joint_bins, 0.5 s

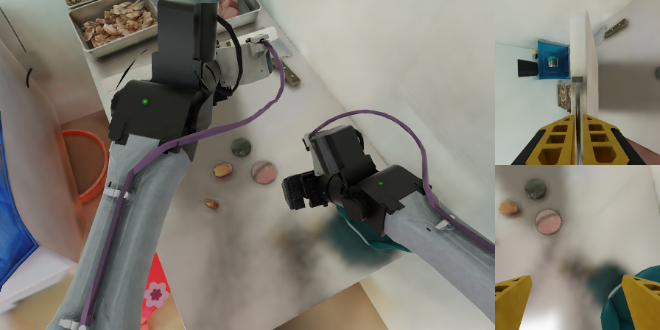R joints 23 89 66 -36 7 10, 364 -100 136, 52 8 -85, 18 -98 2, 93. L joints -19 104 116 -43 -8 70, 497 86 360, 85 -14 -51, -53 -18 -83, 4. Camera 90 68 750, 47 -5 -88, -11 -99 0

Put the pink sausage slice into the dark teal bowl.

144 196 137 189 137 136 255 128 128 128 128 128 128 0
